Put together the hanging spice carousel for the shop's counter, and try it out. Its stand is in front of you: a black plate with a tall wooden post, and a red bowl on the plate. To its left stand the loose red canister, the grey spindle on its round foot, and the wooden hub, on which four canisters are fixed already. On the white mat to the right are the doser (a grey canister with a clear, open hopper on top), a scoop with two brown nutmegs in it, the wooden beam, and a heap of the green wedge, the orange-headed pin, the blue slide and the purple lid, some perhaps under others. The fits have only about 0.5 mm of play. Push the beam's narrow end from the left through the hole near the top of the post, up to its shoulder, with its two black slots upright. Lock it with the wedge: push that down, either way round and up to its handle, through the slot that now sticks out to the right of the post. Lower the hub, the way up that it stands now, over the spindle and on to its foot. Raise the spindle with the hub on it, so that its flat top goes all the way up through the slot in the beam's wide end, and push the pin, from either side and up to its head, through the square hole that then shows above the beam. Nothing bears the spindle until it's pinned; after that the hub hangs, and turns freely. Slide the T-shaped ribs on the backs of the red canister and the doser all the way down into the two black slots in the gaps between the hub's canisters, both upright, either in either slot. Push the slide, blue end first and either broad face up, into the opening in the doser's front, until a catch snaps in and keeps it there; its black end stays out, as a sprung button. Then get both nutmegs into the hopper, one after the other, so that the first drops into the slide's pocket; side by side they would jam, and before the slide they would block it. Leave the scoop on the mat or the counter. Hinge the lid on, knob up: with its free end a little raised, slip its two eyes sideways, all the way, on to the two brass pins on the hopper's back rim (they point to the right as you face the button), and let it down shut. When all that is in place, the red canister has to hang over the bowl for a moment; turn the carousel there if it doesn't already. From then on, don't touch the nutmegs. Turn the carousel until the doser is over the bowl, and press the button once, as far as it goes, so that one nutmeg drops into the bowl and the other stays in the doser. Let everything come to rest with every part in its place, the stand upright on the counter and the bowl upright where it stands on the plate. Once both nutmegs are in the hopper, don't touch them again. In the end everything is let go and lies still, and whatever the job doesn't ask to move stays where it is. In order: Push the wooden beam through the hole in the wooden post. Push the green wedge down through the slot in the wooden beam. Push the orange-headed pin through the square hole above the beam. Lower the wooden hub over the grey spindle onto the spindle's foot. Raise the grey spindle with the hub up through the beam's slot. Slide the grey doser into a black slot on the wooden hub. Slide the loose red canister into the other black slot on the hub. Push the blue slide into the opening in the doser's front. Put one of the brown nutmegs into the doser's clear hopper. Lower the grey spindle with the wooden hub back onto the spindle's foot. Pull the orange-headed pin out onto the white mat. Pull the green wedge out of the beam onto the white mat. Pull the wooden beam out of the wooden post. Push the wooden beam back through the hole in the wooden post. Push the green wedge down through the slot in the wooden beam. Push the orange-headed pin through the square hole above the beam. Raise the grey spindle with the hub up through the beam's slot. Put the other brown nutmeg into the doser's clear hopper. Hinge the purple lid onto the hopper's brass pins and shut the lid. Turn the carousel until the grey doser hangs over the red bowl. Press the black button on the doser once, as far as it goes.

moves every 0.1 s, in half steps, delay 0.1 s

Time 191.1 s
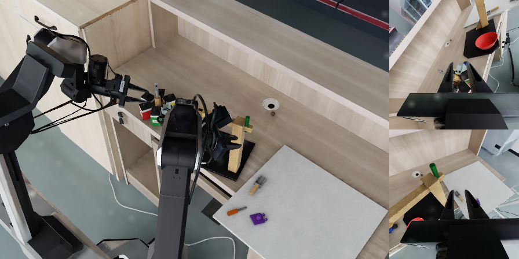C549 R530708420588540527531497405023 L461729484597523493480560422027

R498472540510498481500 L558478452536520487505
R495486538508498482500 L558480451534520487505
R497496536506498484500 L556478453533520485505
R496506532507498486500 L558476451535518485500
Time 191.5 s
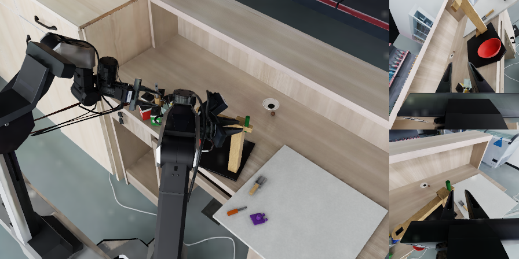C549 R530700428592524530531499405023 L472724474597516484477580445033

R497510528505498486500 L558476451535518483500
R496512526503498487500 L558476451533518484500
R494510518502498493500 L558478451534518481500
R495510512 L558476451534518481500
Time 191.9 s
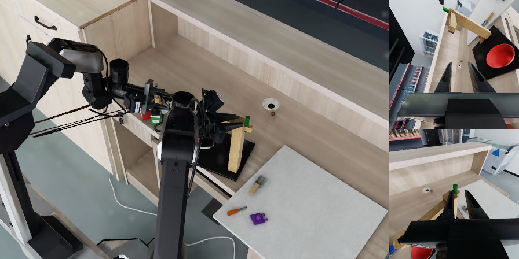C549 R531701432594516531532498405023 L482719467597511477482592465034

R494502508501498498500 L554480451531516482506
R496496507 L546480460525514484506
R495500505 L537484466521510484500
R495498505 L523492478512506491500
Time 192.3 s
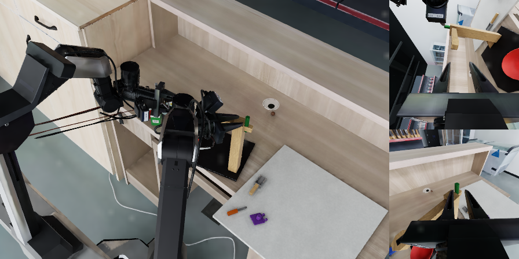C549 R531702433594515531532498405023 L491716460595505470490598484040

R495498505 L519494479511506493500
R495496505 L520492481513506493500
R495498503 L520492481511506493500
R497498503 L516494482509506494500
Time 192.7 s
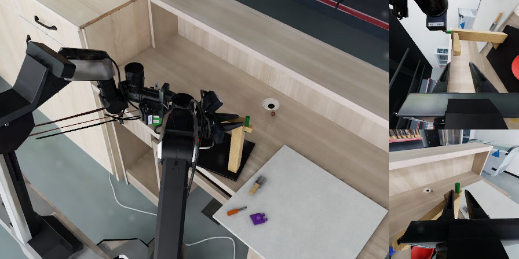C549 R530702433594515532532498405023 L495714457594502467495600492040

L514494482509504494500
L514494482509504494500
L512496483507504494500
L511496487507504496500
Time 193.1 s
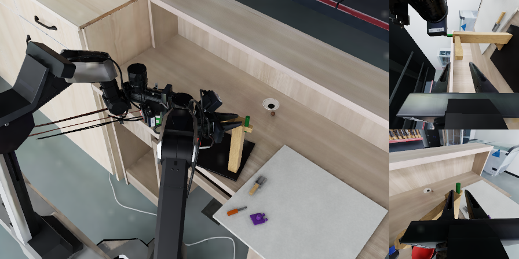C549 R530702434594515532532498405023 L496713455594501465498600496040

L511498487507504496500
L508496490505502497500
L504498491
L502500491
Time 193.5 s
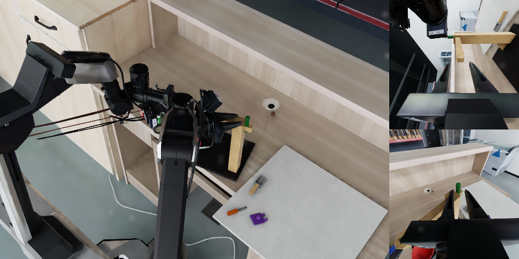C549 R530702434594515532532498405023 L498713454593500464499600499040

L502500491
L502500493
L503500495
hold
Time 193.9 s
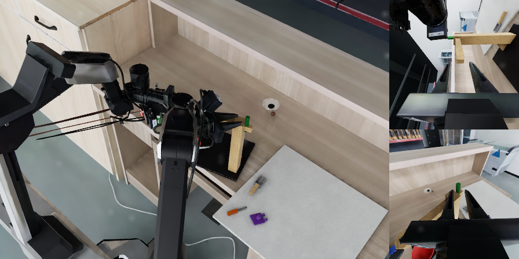C549 R530702434594515532532498405023 L498713453593500464500600500040

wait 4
R516506506502500500500 L522500490
R530512511504498499500 L539500484
R531512507 L536500481
R527510500 L529500484
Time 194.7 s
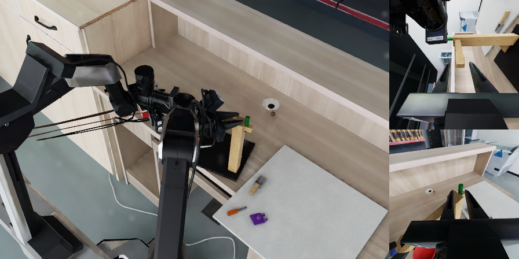C549 R533703435593514533534499406023 L503713451593500463500600500040

R516504500 L529500491
R513502501 L527498491
R512504499 L522498490
R512502499 L517498494
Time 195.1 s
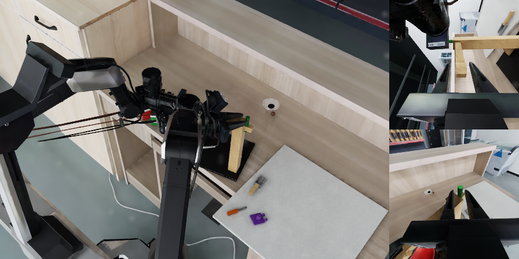C549 R534703436593514533534500406023 L508713449593500463500600500040

R512502499 L515500494
R513502501 L515500494
R513502501 L513500495
R512502499500502500476 L511500495
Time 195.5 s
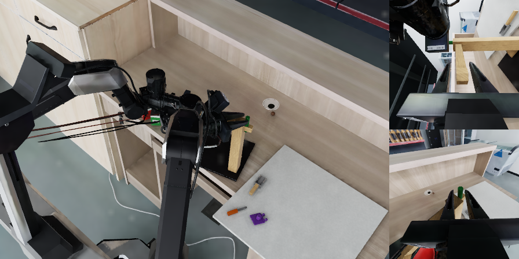C549 R535703436593513533534501406023 L511713448593500463500600500040

R510502498500502500476 L510500498
R506502500500500500489 L506498499500498500460
R504502499500500500489 L502500501500498500460
R504502499500500500489 L500500500500500500475
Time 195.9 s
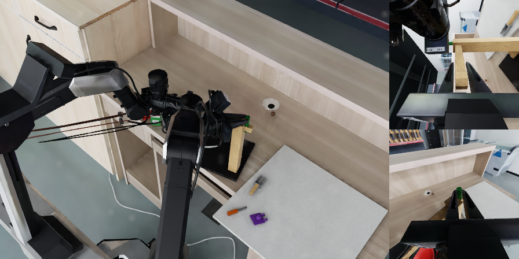C549 R536703436594513532533500405011 L512712447593500464500600500018

R504502501 L500500500500500500483
R504502501 L500500500500500500483
R504502499 L500500502500500500483
R504502499
R504502501
R504502501
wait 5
R501498498
R501496498
R500492498
R500486498
R500484498
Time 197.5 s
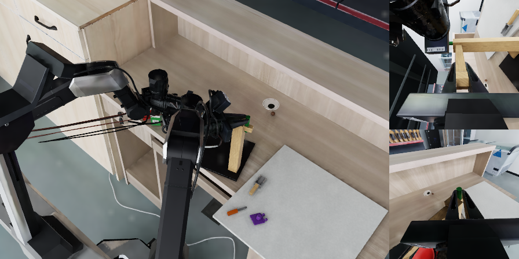C549 R536703436594514532533500405011 L512712447593500464500600500018

R500478498
R500474498
R498472499
R498466499506500500490
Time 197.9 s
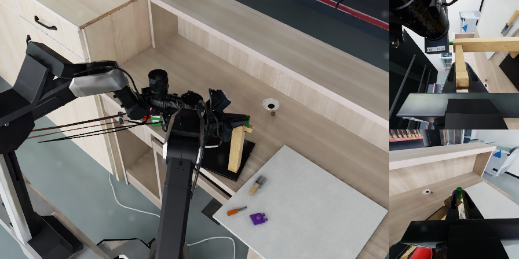C549 R536703436593515533533497406011 L512712447593500464500600500018

R498464500508500500490
R500458498508502498490
R500500500500500500490
hold
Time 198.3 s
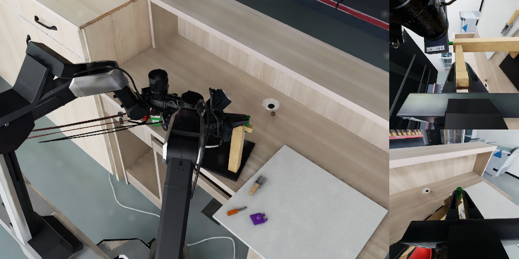C549 R536703436593516533534496406011 L512712447593500464500600500018

R498496500
R498494500
R498496499
R499498496504502499490
R497500497
R497500497506502499490
R497498497506502499490
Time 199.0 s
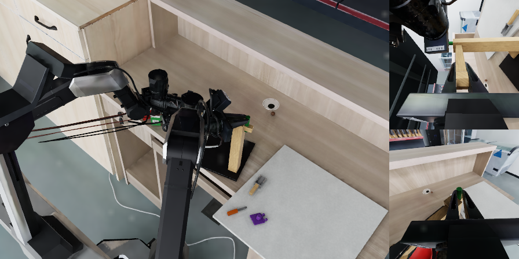C549 R536703436593515533534498406011 L512712447593500464500600500018

R499498496506502499490
R497500497
R497500497
hold
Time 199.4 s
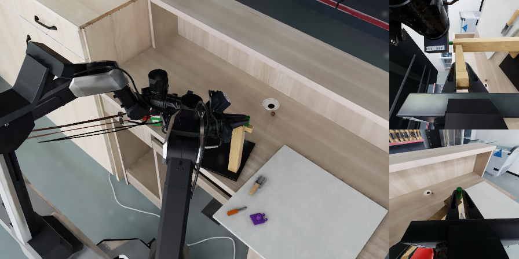C549 R536703436593514533533500406011 L512712447593500464500600500018

hold
hold
R500498498
R500496498
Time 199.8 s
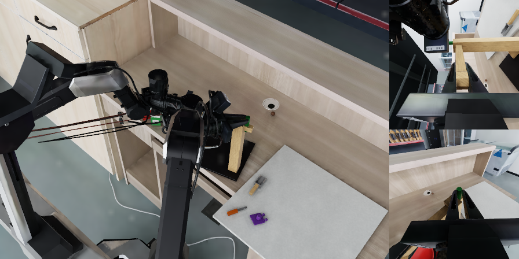C549 R536703436594513533533500406011 L512712447593500464500600500018

R500496498
R500494498
R498490500502500500490
R498490500
R500488500
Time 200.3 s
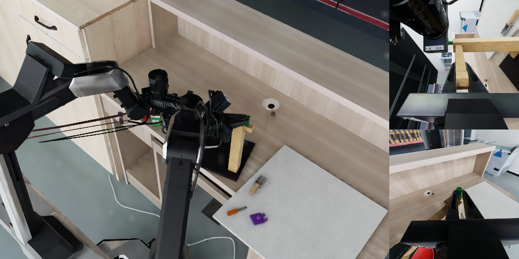C549 R536703435594513533533501406011 L512712447593500464500600500018

R500484500
R500482500
R500480500
R500484500
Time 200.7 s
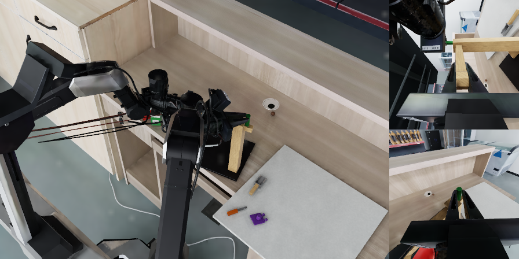C549 R536700435594513533533501406011 L512712447593500464500600500018

R500484500
R499482502
R499484502
R499482502
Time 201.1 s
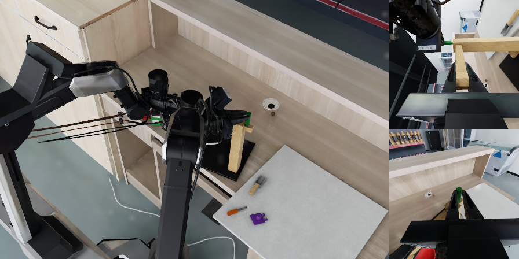C549 R536698435594513533533501406011 L512712447593500464500600500018

R498480500
R498480500
R500480500
R502482500
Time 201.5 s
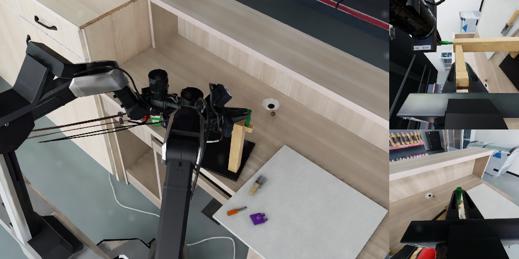C549 R536696435594513533533502406011 L512712447593500464500600500018

R502484500
R504486499
R504488499
R506488499
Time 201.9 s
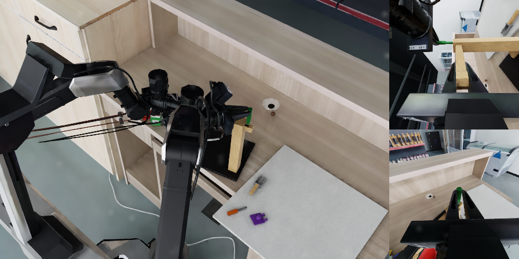C549 R537694435594513533533502406011 L512712447593500464500600500018

R506488499
R506490499
R504494499
R502496500
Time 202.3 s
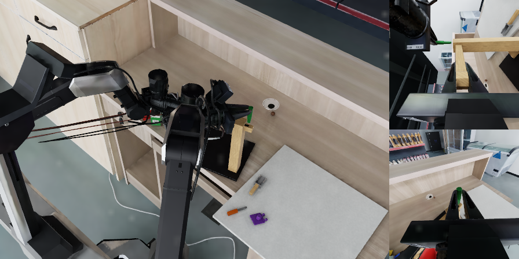C549 R537692435594513533533502406011 L512712447593500464500600500018

hold
hold
hold
hold
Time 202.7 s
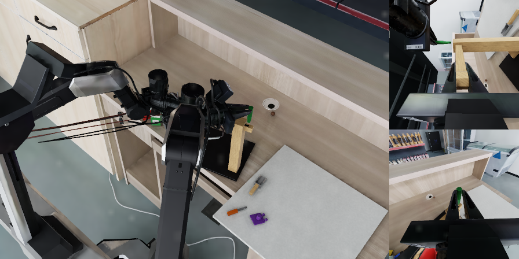C549 R537692435594513533533502406011 L512712447593500464500600500018

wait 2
L498500500
L494498501
L493498504
L491500504
L487500505
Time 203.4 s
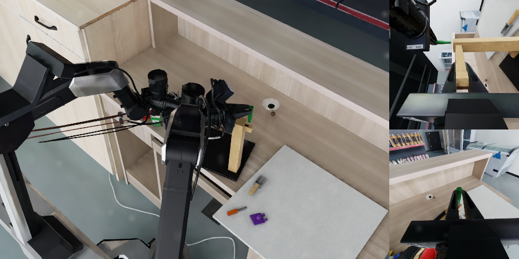C549 R537692435594513533533502406011 L512713447593500464500600500018

L485500506
L487500505
L485500506
L484500508
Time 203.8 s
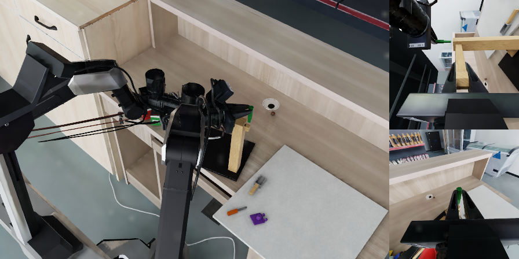C549 R537692435594513533533502406011 L509713448593500464500600500018

L485500506
L487500505
L485500506
L487500505
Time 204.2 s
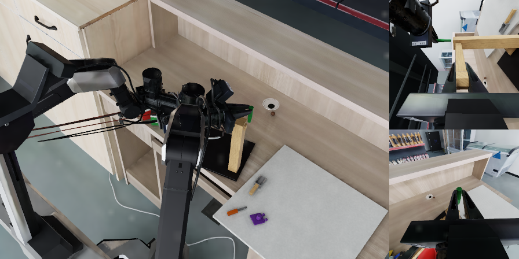C549 R537692435594513533533502406011 L507713449593500464501600500018

L485500506
L485500506
L485500506
L485500506
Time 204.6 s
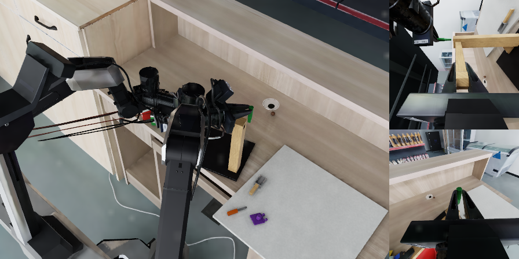C549 R537692435594513533533502406011 L505713451593500464501600501018

L485500506
L487500505
L485500506
L484500508
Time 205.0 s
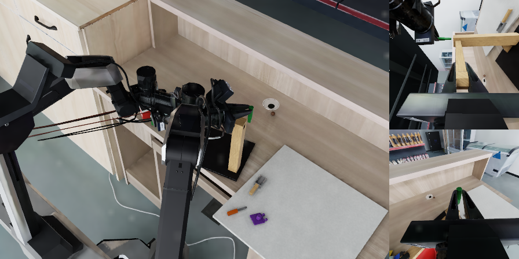C549 R537692435594513533533502406011 L503713452593500464501600501018

L485500506
L487500505
L485500506
L487500505
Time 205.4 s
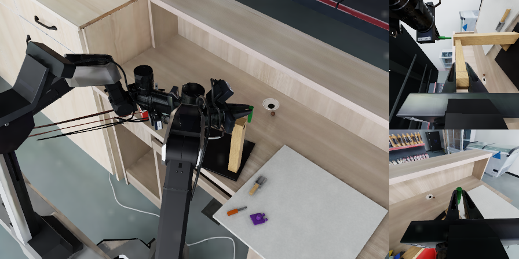C549 R537692435594513533533502406011 L501713453593500464501600501018

L487500505
L489500505
L489498507
L489494507
